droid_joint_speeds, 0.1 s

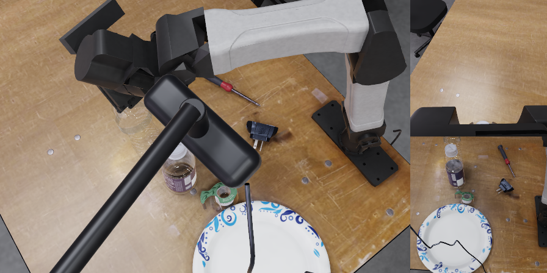R joints -29 107 100 -45 32 36, 373 -283 196, 20 -72 -67, -97 -25 -2, 24. Camera 456 94 821, -23 -33 -92, -81 58 0

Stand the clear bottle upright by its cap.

[0.22, -0.55, -0.99, 1.19, 0.15, -0.61, 0.82]
